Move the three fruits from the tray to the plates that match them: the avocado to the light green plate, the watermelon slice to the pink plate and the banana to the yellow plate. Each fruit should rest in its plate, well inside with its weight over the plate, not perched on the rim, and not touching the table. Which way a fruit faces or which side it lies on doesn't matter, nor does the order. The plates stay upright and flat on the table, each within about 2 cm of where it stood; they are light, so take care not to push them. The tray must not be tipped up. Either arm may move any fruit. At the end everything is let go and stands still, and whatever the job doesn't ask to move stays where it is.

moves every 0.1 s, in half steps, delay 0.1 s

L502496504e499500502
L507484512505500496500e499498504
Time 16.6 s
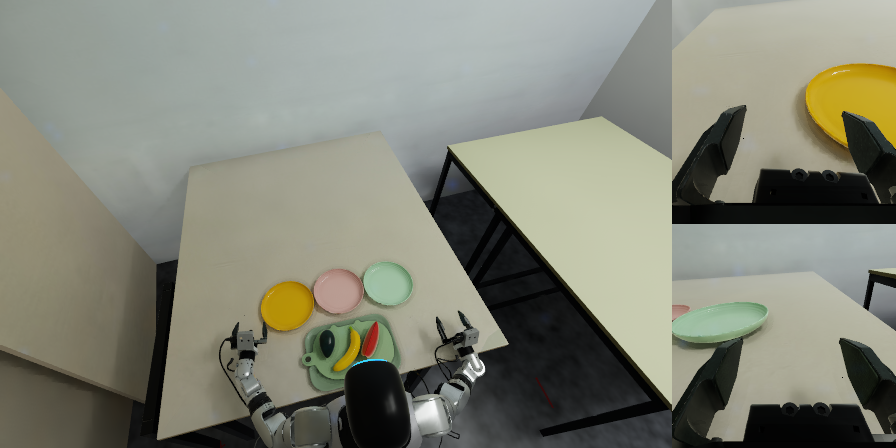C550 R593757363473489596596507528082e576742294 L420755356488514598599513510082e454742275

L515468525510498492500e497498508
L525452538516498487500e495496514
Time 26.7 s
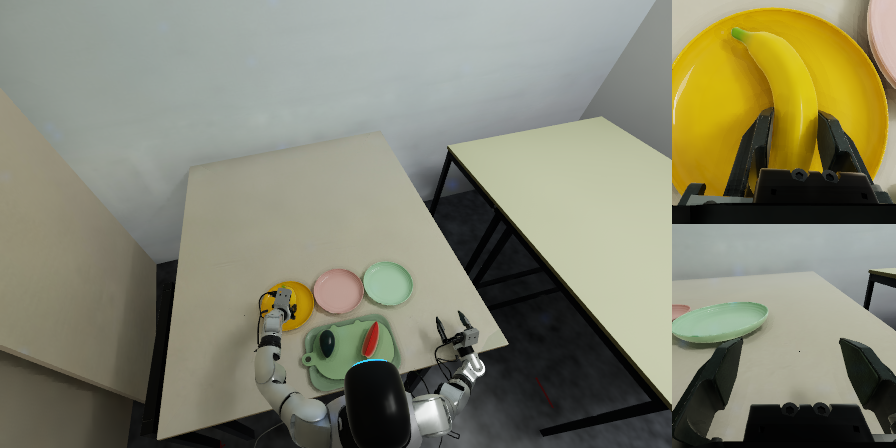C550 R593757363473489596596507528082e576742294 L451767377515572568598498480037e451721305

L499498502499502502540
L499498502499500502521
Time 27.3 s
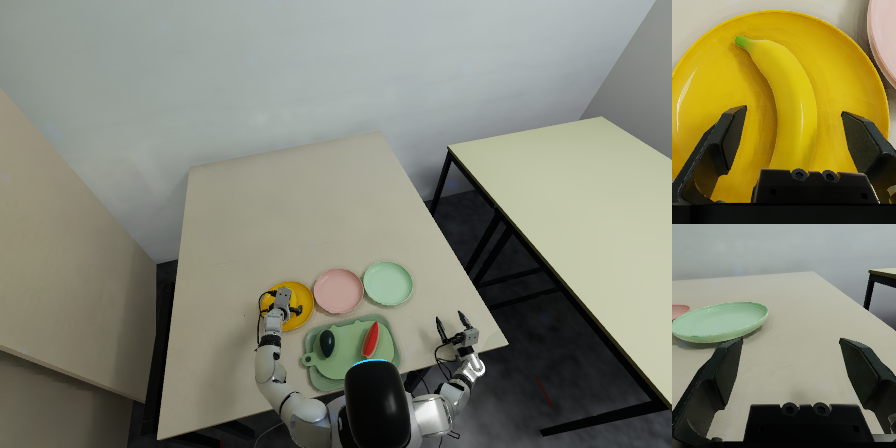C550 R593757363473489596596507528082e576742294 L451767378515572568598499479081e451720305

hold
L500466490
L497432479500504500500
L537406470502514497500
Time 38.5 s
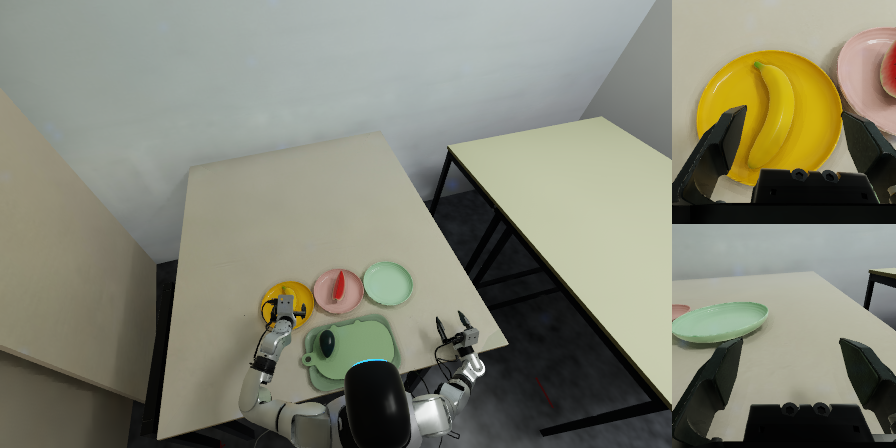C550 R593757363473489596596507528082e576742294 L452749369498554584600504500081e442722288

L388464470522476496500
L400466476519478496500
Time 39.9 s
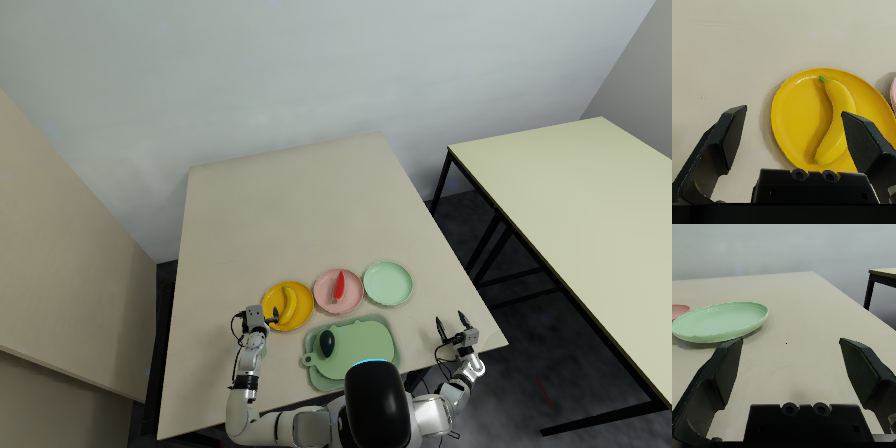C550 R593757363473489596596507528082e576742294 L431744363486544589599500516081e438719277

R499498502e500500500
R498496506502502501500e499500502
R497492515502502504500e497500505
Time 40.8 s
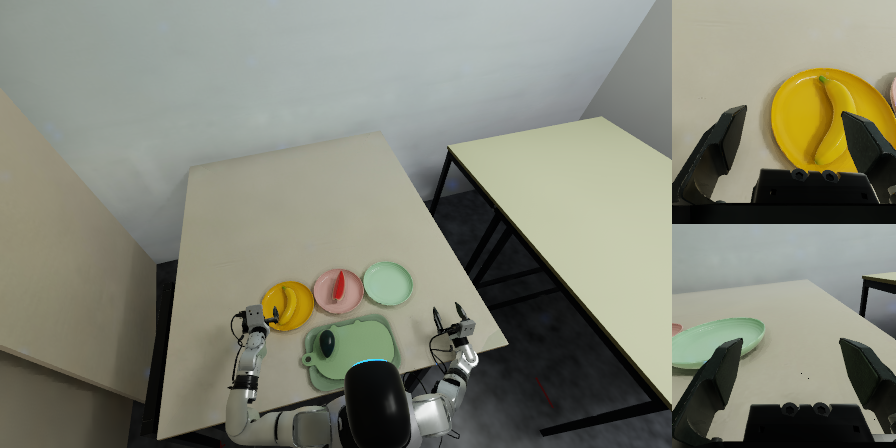C550 R591752371479484596597512523082e574742296 L431744363486544589599500516081e438719277

R461460558504506519500e486500517
R452460559503506521500e485500519
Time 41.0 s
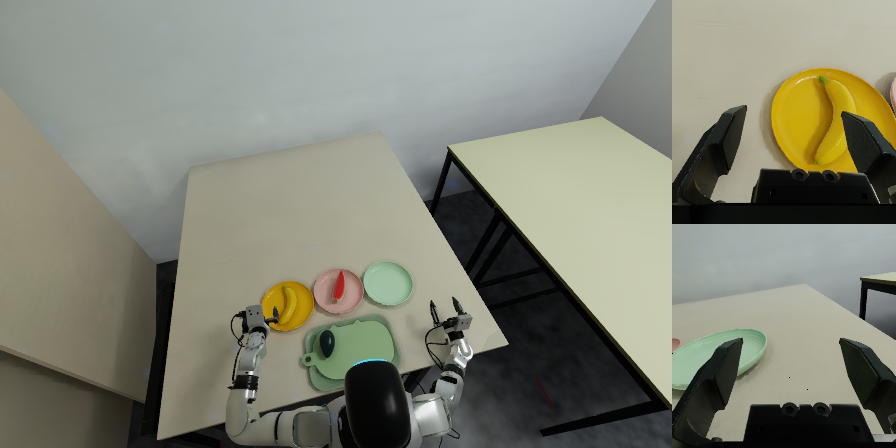C550 R588749376482482597596516521082e573742297 L431744363486544589599500516081e438719277

R441460562501502523500e483500522
R431458559500500524500e481498524
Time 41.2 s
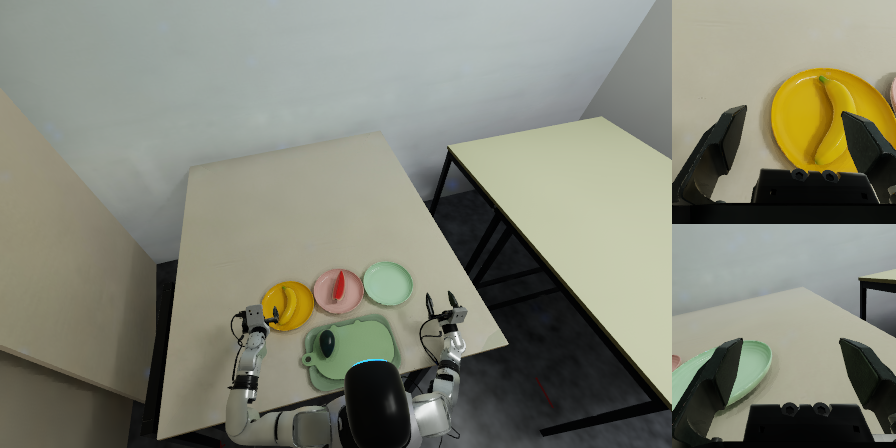C550 R584746381486481597596522519082e572742299 L431744363486544589599500516081e438719277

R420462557496498527500e480498523
R406466552492496526500e481498521
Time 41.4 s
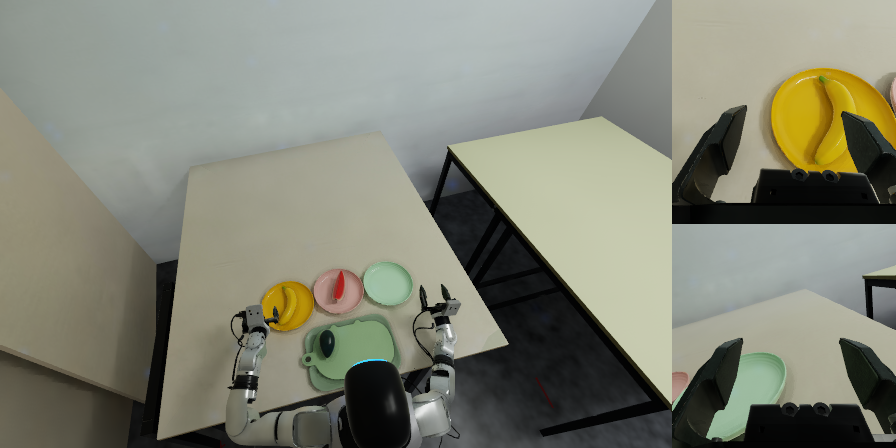C550 R577743387488481597593531518082e570742301 L431744363486544589599500516081e438719277

R393468548488494525500e480496523
R380472537484490523500e478496521
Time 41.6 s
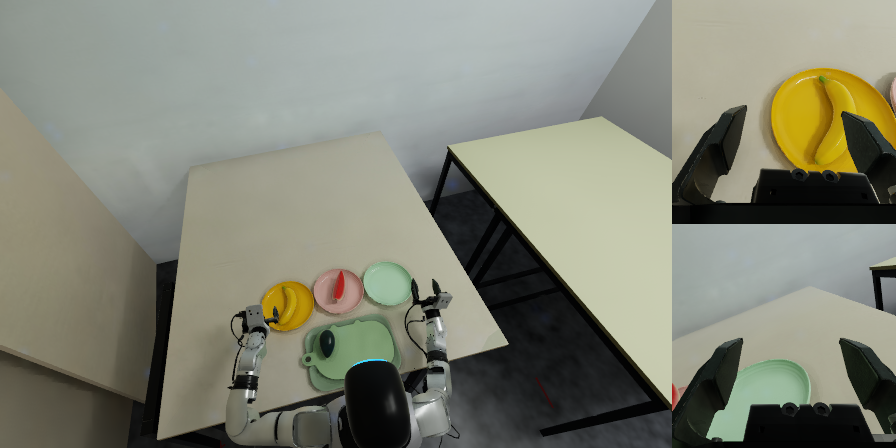C550 R571741391489483598591537517082e569742302 L431744363486544589599500516081e438719277

R370476528483486522500e475496522
R358480517479484517500e475496522
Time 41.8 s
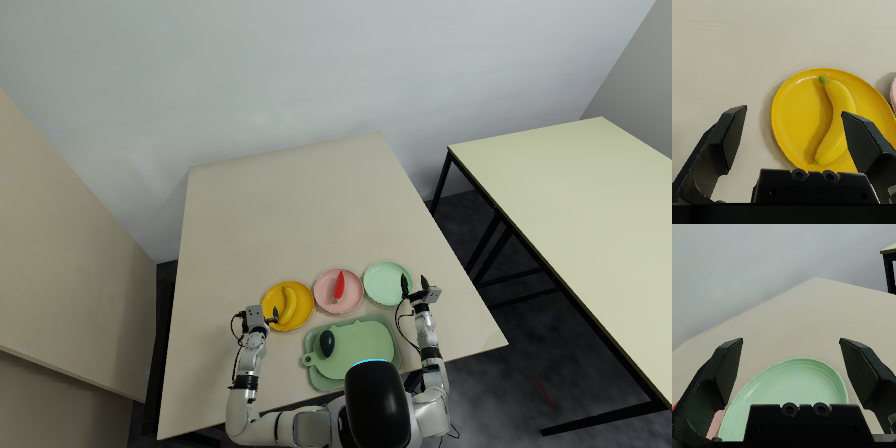C550 R561739394487487598588544517082e567742304 L431744363486544589599500516081e438719277

R352484504477482513500e475494522
R346488488474478509500e477494520
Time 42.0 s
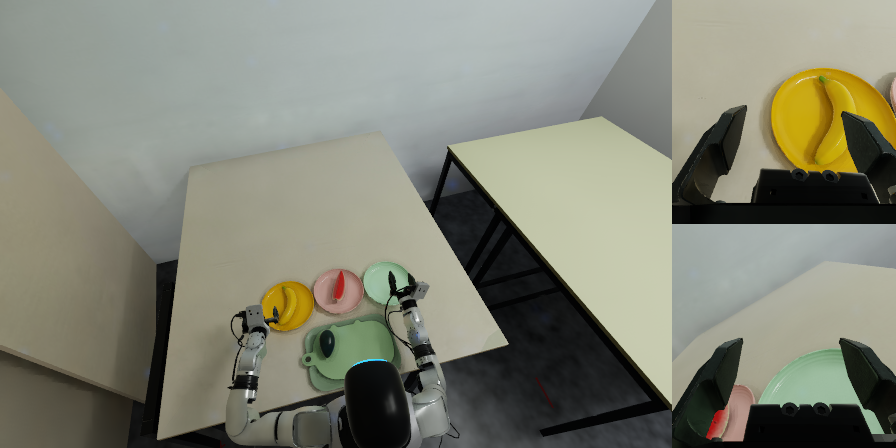C550 R549738395484494598585550517082e565741306 L431744363486544589599500516081e438719277

R343494471472476505500e477492520
R343498456472474498500e477492520
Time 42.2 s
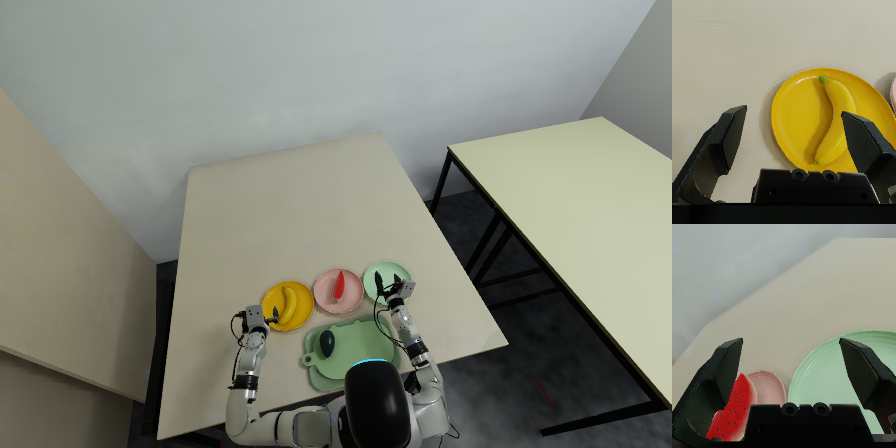C550 R536738394478502598583553518082e563741307 L431744363486544589599500516081e438719277

R349502441472472491500e475492519
R360504429473472486500e476492518
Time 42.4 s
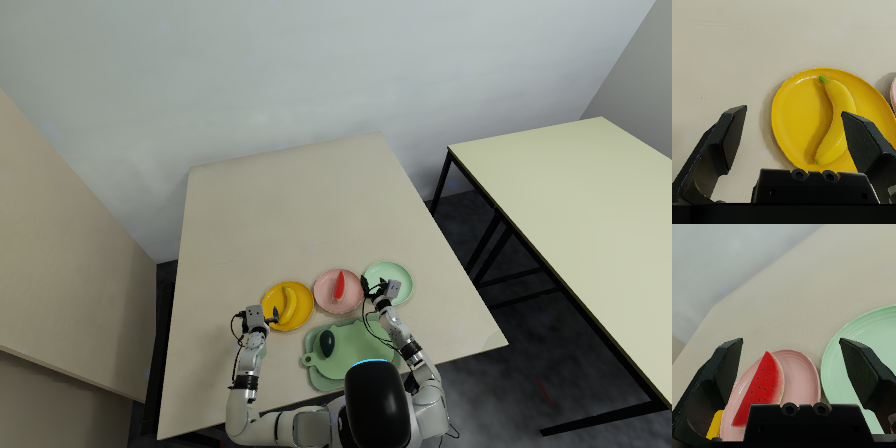C550 R523739390471511595582554519082e561740309 L431744363486544589599500516081e438719277

R370506417476472481500e476492518
R383506409480472477500e477492516
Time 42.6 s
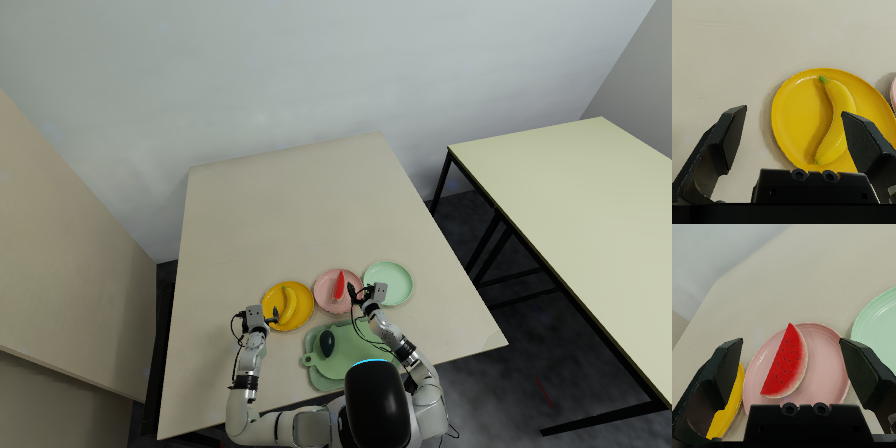C550 R509741381463523590583551522082e559740310 L431744363486544589599500516081e438719277

R399508403484472474500e478492514
R415510401487472472500e479492513
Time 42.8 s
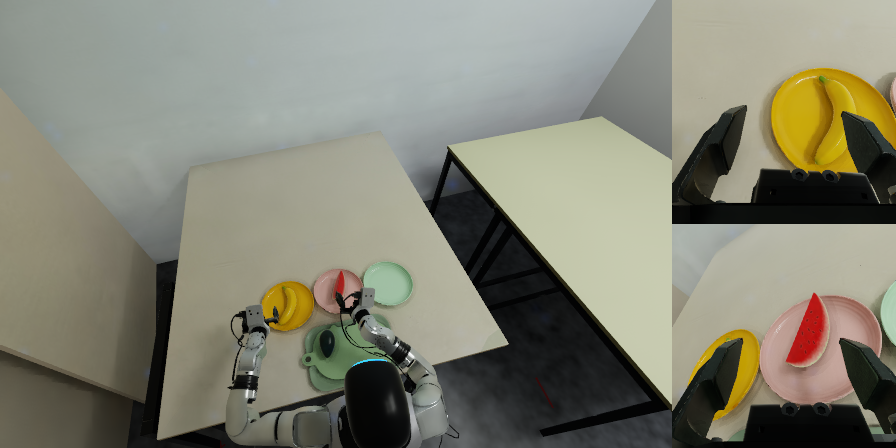C550 R502742375459530586585547525082e558739311 L431744363486544589599500516081e438719277

R430510404490474472500e479492513
R442508407495474472500e479492513
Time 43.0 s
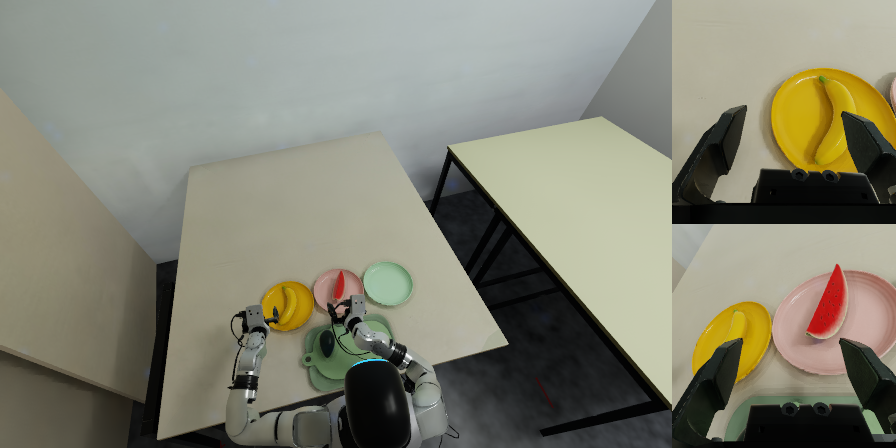C550 R496744367455538581587540529082e556738312 L431744363486544589599500516081e438719277

R455506414497476472500e480492511
R467504420502478472500e483492510
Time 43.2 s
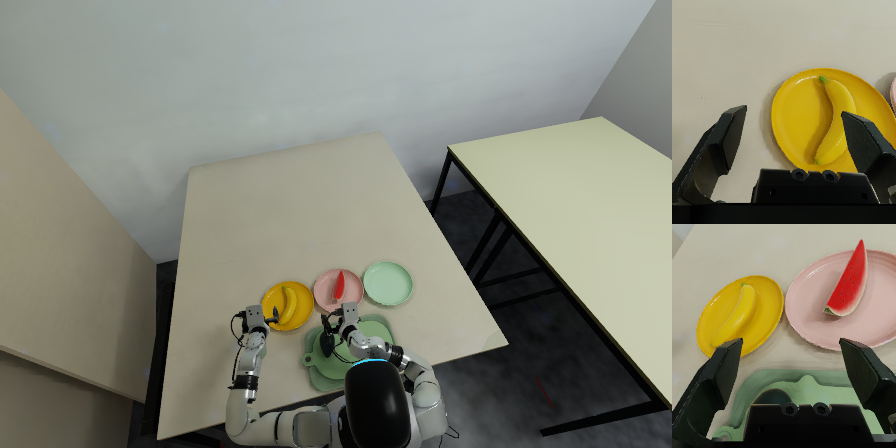C550 R491746359453544576588532535082e555738313 L431744363486544589599500516081e438719277

R475502430502480475500e484492509
R481500439505484479500e486494507
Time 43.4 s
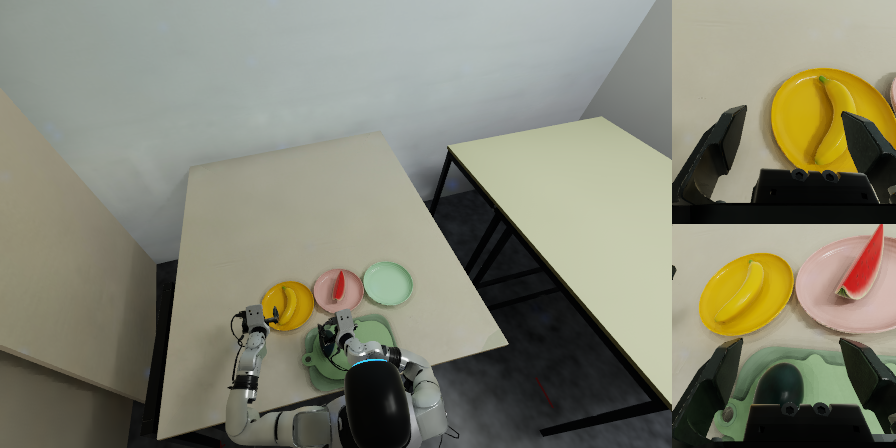C550 R489747352452549573588524541082e554737314 L431744363486544589599500516081e438719277

R486498449505486482500e486494507
R490496462506488487500e489494505
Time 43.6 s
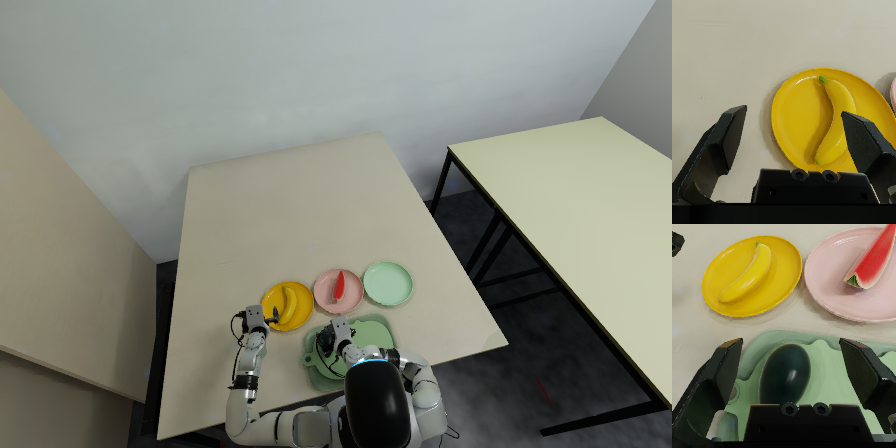C550 R487748345452552571587516546082e553737314 L431744363486544589599500516081e438719277

R494494474506492492500e491496503
R494490484505496496500e491498503
